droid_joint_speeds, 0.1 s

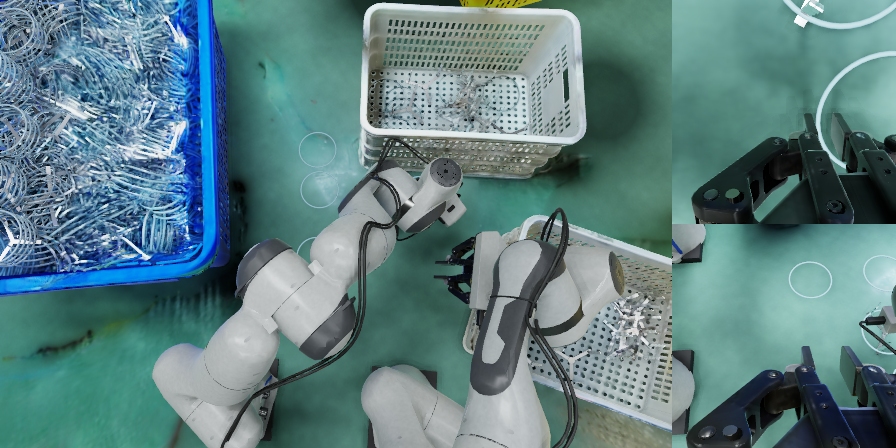R joints -26 -36 -9 -152 29 94 52, 290 -243 313, 6 64 -76, 100 -8 0, 27. L joints -40 40 -2 -100 1 140 46, 491 -236 24, 0 1 -100, 100 0 0, 18. Camera 162 -52 1317, 21 4 -98, 7 -100 -2

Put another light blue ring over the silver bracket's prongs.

[0.01, -0.01, 0.00, -0.01, 0.01, 0.02, 0.01, 0.70, 0.00, 0.05, 0.00, 0.03, 0.00, 0.03, 0.00, 0.80]
